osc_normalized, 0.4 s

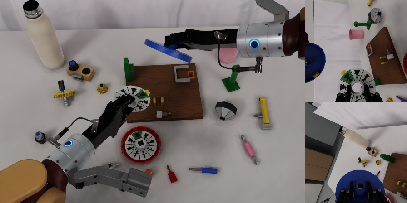R 598 -25 279, 39 79 -47, 33 -60 -73, 24. L 526 71 170, 76 -58 -28, -22 19 -96, 26. Camera 172 42 774, 51 -3 -86, -6 -100 0

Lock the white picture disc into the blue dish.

[-0.001, 0.000, -0.001, 0.004, 0.000, 0.001, 1.00, 0.025, -0.110, 0.110, 0.194, -0.382, -0.147, 1.00]
